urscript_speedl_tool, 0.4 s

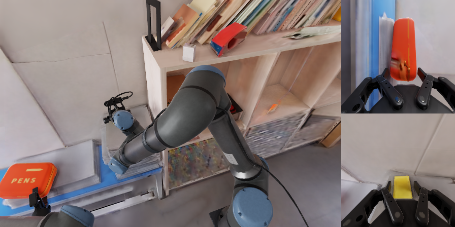R -305 722 724, -38 60 70, 88 0 48, 69. L -650 922 381, -51 8 86, -5 -100 7, 87. Camera 993, 0 70 72, 100 0 0

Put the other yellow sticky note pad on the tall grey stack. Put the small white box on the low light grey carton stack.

speedl(in_tool([-0.071, 0.029, -0.200, -0.04, -0.10, 0.01]), a=5) # right
rq_move(52) # right
speedl(in_tool([0.027, 0.090, -0.089, -0.05, -0.01, 0.10]), a=5) # left
rq_move(0) # left
